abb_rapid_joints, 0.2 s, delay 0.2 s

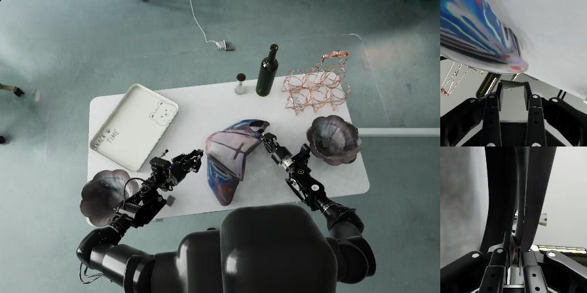R joints 17 -10 47 55 -54 6 22, 479 -147 66, 86 47 -20, 19 6 98, 10. L joints -18 33 -35 -88 101 -1 -6, 399 127 94, 66 -63 -41, 43 76 -49, 33. Camera 74 49 1166, 31 -1 -95, -8 -100 -1
T_ROB_R: MoveAbsJ [17.4,-10.0,46.8,55.4,-54.3,6.5,21.8], vmax, fine, tool0;
T_ROB_R: g_MoveTo 9.8;
T_ROB_L: MoveAbsJ [-17.6,33.3,-35.4,-87.6,100.8,-0.6,-5.7], vmax, fine, tool0;
T_ROB_L: g_MoveTo 32.8;

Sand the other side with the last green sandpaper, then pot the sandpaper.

T_ROB_R: MoveAbsJ [17.1,-10.2,46.5,55.3,-54.3,6.5,20.8], vmax, fine, tool0;
T_ROB_R: g_MoveTo 0.0;
T_ROB_L: MoveAbsJ [-10.7,42.8,-35.0,-102.5,106.0,1.3,8.4], vmax, fine, tool0;
T_ROB_L: g_MoveTo 0.0;
